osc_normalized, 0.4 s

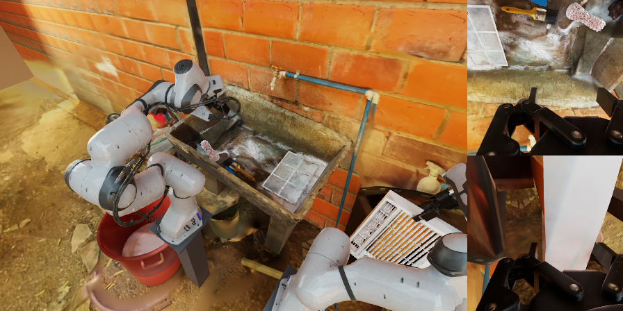R 501 -554 184, -18 35 -92, -96 13 24, 88. L 349 357 410, 50 -1 -86, 0 100 -2, 88. Camera -379 -241 1144, 55 39 -74, 58 -82 0

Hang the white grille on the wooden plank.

[0.072, -0.147, 0.386, 0.000, 0.000, 0.000, -0.99, 0.000, 0.000, 0.000, 0.000, 0.000, 0.000, -1.00]
